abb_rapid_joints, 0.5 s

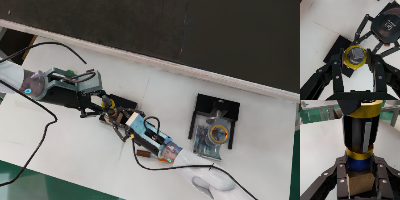R joints 53 -73 -65 60 -32 -23 -29, 456 187 121, 41 87 -27, 91 -42 0, 35. L joints -118 36 100 -69 56 67 -26, 457 187 211, 22 -52 -83, -92 -39 0, 41. Camera 232 5 931, 34 7 -94, 20 -98 0
T_ROB_R: MoveAbsJ [52.8,-73.0,-64.9,59.8,-31.8,-23.1,-29.1], vmax, fine, tool0;
T_ROB_R: g_MoveTo 34.9;
T_ROB_L: MoveAbsJ [-117.5,36.0,100.1,-68.7,55.6,67.0,-26.3], vmax, fine, tool0;
T_ROB_L: g_MoveTo 41.2;

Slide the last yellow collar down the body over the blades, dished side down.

T_ROB_R: g_MoveTo 0.0;
T_ROB_L: MoveAbsJ [-117.2,35.9,100.0,-68.4,55.6,67.0,-25.9], vmax, fine, tool0;
T_ROB_L: g_MoveTo 54.7;
